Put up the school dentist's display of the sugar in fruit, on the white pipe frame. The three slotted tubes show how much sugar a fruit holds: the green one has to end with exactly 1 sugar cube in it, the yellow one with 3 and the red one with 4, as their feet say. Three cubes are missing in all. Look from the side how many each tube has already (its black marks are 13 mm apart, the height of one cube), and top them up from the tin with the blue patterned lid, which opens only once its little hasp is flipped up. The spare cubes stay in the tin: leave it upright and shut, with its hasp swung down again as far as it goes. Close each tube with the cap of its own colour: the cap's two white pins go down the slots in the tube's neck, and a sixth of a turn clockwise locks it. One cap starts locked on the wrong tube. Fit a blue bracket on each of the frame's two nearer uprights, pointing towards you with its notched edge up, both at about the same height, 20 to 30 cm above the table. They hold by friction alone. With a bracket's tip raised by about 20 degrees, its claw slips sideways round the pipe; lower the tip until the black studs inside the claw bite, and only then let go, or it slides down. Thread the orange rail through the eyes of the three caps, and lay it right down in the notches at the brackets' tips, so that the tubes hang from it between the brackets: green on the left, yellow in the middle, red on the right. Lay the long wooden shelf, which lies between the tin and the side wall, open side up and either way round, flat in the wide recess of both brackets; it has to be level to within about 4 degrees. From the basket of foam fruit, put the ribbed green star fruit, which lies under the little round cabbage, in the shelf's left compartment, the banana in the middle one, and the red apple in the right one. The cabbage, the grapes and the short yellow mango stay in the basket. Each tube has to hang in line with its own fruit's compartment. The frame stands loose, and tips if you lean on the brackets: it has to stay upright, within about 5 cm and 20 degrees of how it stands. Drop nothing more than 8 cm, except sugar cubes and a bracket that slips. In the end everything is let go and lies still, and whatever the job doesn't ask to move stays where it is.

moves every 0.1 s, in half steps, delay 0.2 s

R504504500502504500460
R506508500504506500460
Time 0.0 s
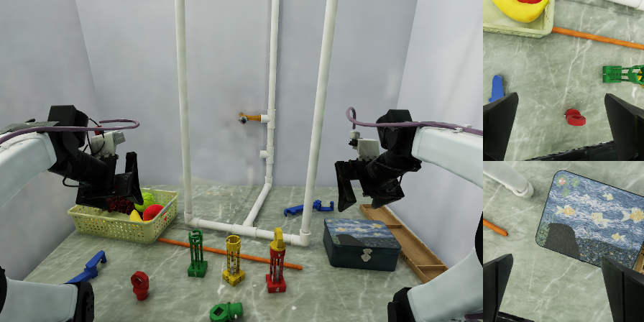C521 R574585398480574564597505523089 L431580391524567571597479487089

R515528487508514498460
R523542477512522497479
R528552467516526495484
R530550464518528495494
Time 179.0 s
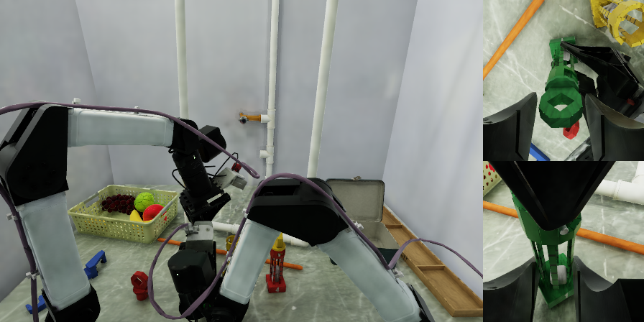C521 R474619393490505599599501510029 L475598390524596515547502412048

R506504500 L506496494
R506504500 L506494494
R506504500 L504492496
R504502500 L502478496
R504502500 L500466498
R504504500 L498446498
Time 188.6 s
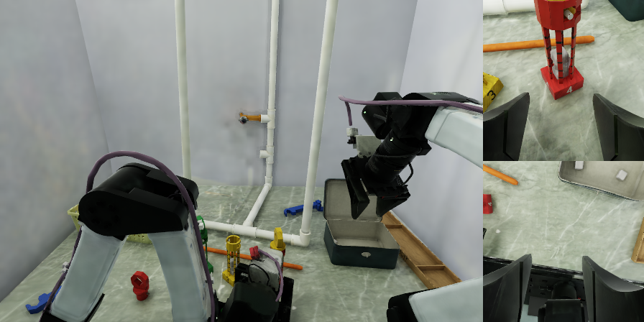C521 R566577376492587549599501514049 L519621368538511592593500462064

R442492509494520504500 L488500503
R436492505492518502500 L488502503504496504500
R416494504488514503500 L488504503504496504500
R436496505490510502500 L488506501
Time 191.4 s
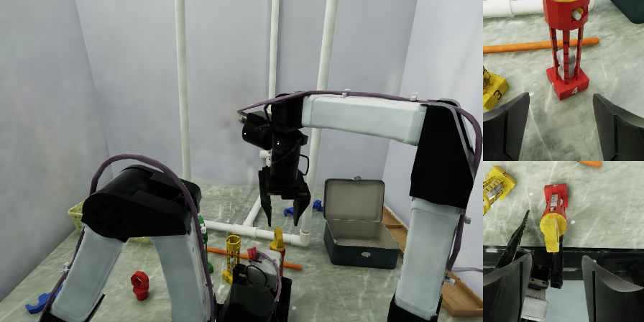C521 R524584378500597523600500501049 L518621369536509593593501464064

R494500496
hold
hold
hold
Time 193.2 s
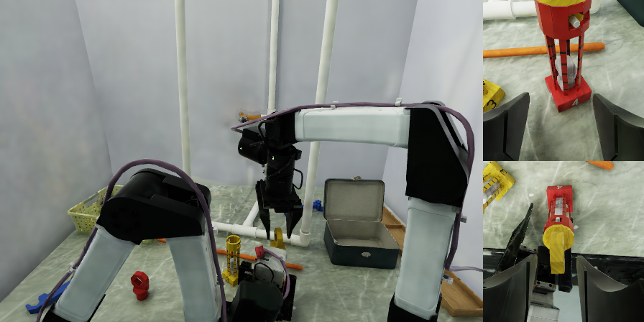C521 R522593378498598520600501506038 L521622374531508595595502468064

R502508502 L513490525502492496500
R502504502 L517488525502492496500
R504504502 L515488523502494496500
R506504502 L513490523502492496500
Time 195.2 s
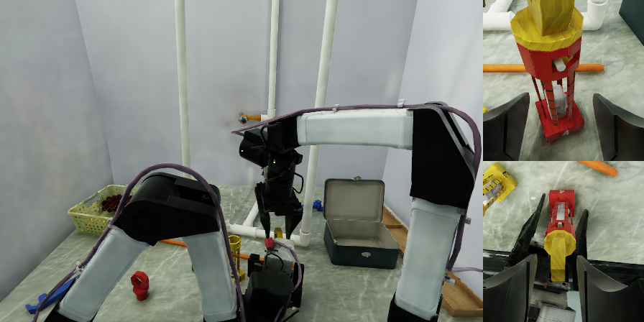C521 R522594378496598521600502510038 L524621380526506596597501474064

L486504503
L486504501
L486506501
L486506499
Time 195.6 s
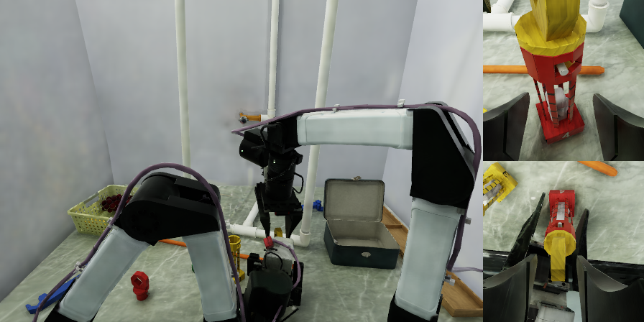C521 R522594378496598521600502510038 L524621380525505597597499475064

L486506499
L486506499
L490504498
L496500500
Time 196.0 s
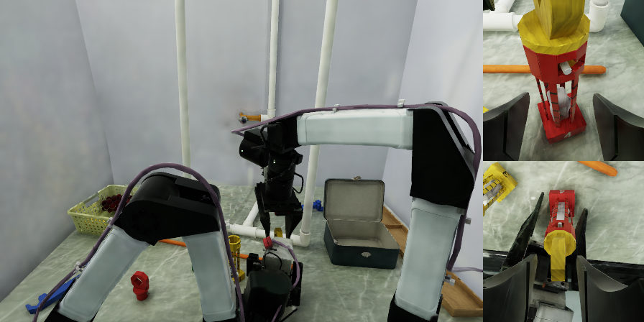C521 R522594378496598521600502510038 L524621380525505597597500475064

L500496500
L502496500
L502496500
L502494500
L502496500
L502496500
L502496500
L502496500
L502496500
L502496500
L502496500
L502496500
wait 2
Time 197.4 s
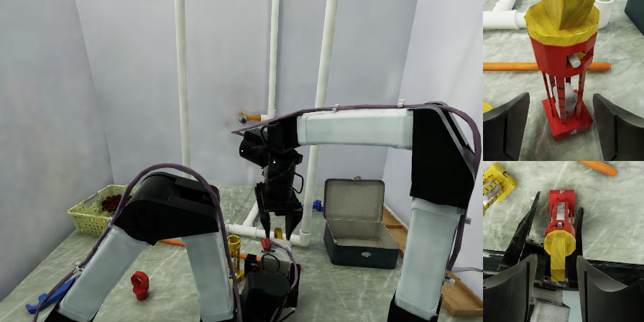C521 R522594378496598521600502510038 L522622380525506597597502475064

hold
hold
L500500500500500500495
L500500500500500500495
L500500500500500500490
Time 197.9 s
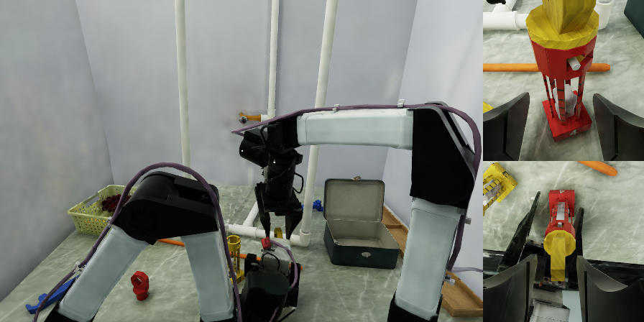C521 R522594378496598521600502510038 L523621380525506597597501475063

L500500500500500500490
L500500500500500500490
L500500500500500500490
L500500500500500500490
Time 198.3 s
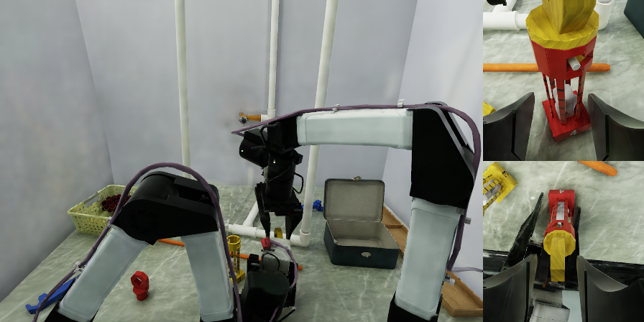C521 R522594378497598521600501510038 L523621380525506597597501475050

L500500500500500500490
L500500500500500500490
L500500500500500500490
L500500500500500500490
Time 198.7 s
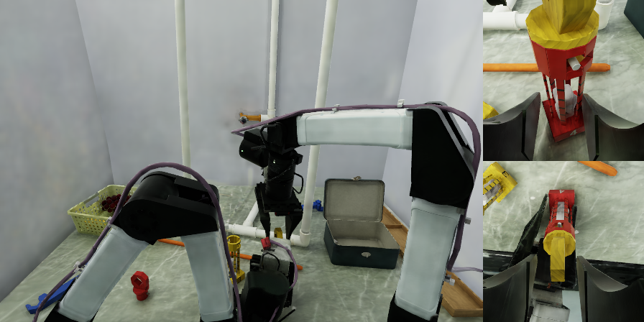C521 R522594378497598521600501510038 L523621380525506597597501475037

L500500500500500500490
L500502500500500500490
L500500500500500500495
L500500500500500500495
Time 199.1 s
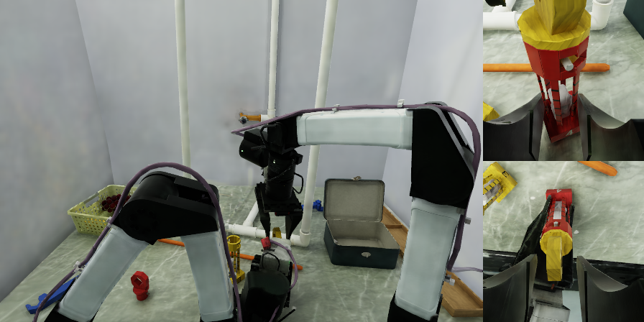C521 R522594378497598521600501510038 L523621380525506597597501475031

L500502500500500500495
L500502500500500500505
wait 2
R500500500500500500462
R500500500500500500462
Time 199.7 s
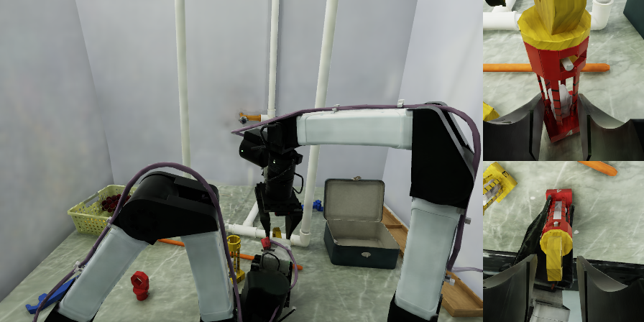C521 R522594378497598521600501510038 L523621380525506597597501475031

R500500500500500500476
R500500500500500500489
R500500500500500500489
R500500500500500500489
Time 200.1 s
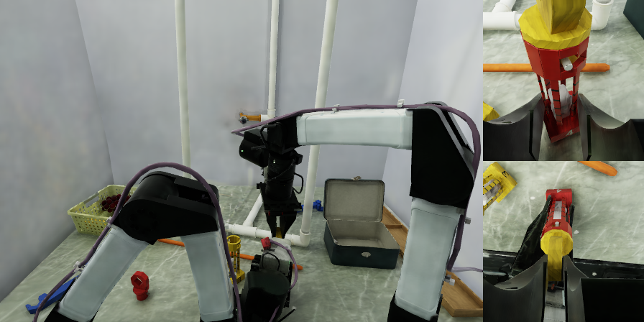C521 R522594378497598521600501509011 L523621380525506597597501475031

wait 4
R500500500500492500490
R498500500500482500490
R498500500500468500490
R498500500500456500490
R498500500502446500490
R498500500502442500490
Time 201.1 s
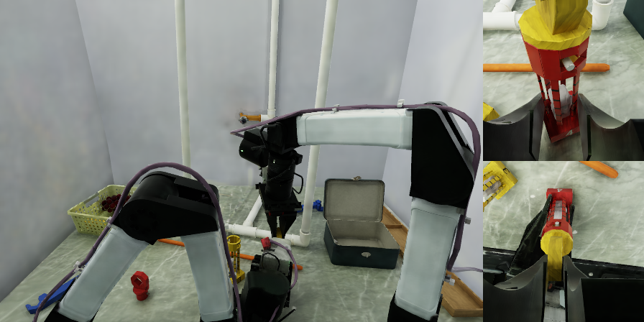C521 R522594378495598520598501519011 L523621380525506597597501475031

R498500500502440500490
R498500500502438500490
R498500498502438500490
R498500498502438500490
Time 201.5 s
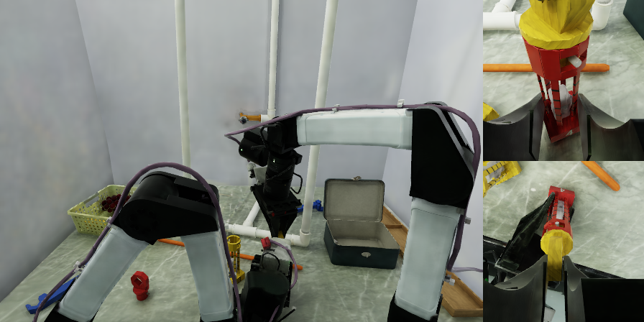C521 R522594378490598518590501543011 L523621380525506597597501475031

R498500498502438502490
R500502498502438502490
R500502498502438502490
R500502498504438502490
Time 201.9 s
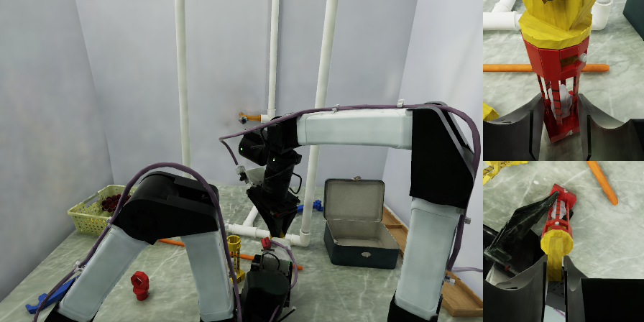C521 R521594378486598514576501565011 L523621380525506597597501475031

R500502498504438502490
R500500498504436502490
R500500498504436502490
R500500498504436502490
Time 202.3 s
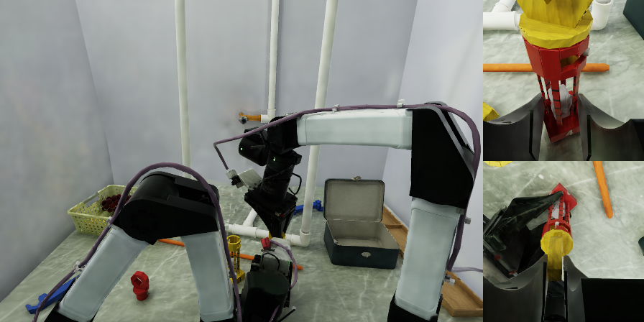C521 R521594378483598510556501583011 L523621380525506597597501475031

R502496498502450502490
R502490498502462500490
R502482498502480500490
R502472500502494500490
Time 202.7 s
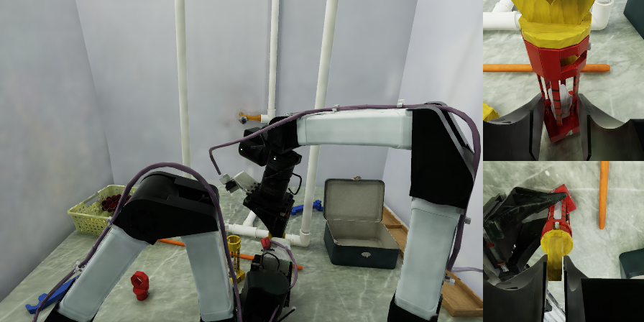C521 R521594378480598506535501594011 L523621381525506597597501475031

R504456500
R504448500
R504452500
R504460498
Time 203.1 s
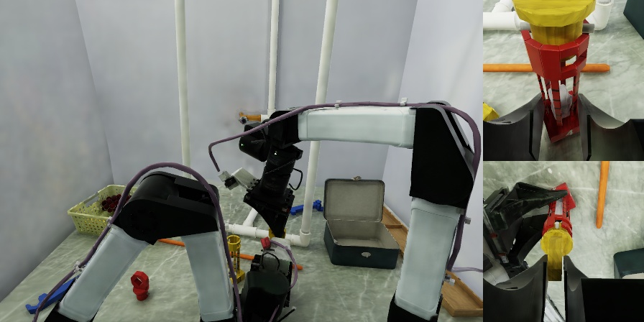C521 R521590378480598506533501595011 L523621381525506597597501475031

R504476498
R504488498
R504494500
R502496500
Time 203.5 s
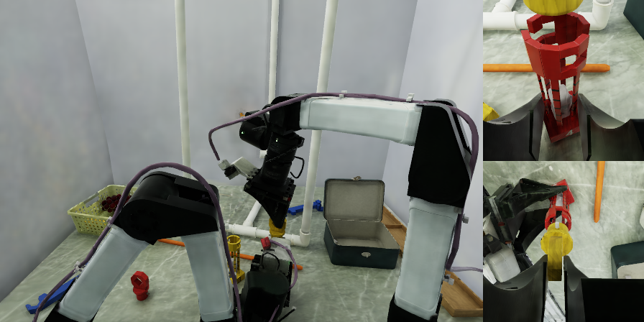C521 R521585377480598506533501595011 L523621381525506597597501475031

R498496502
R498496504
R498494504
R498496504
